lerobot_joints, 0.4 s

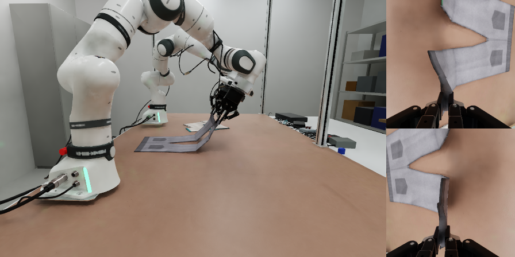R joints 49 34 -16 -90 24 95 -66, 414 -133 154, -51 -1 -86, 86 1 -51, 12. L joints -70 38 40 -92 -39 92 69, 400 120 159, -51 -2 -86, -86 -5 51, 11. Camera 331 -1159 340, -4 98 -21, 100 4 0
{"right_j1.pos": 48.5, "right_j2.pos": 33.7, "right_j3.pos": -15.6, "right_j4.pos": -90.1, "right_j5.pos": 24.2, "right_j6.pos": 95.2, "right_j7.pos": -65.7, "right_grip.pos": 13, "left_j1.pos": -70.1, "left_j2.pos": 37.8, "left_j3.pos": 40.4, "left_j4.pos": -92.4, "left_j5.pos": -38.7, "left_j6.pos": 91.8, "left_j7.pos": 68.7, "left_grip.pos": 13}

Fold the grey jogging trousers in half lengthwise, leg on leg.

{"right_j1.pos": 38.6, "right_j2.pos": 61.2, "right_j3.pos": -12.6, "right_j4.pos": -53.5, "right_j5.pos": 27.9, "right_j6.pos": 80.2, "right_j7.pos": -65.7, "right_grip.pos": 0, "left_j1.pos": -50.4, "left_j2.pos": 63.3, "left_j3.pos": 31.7, "left_j4.pos": -56.4, "left_j5.pos": -43.5, "left_j6.pos": 78.3, "left_j7.pos": 68.8, "left_grip.pos": 0}
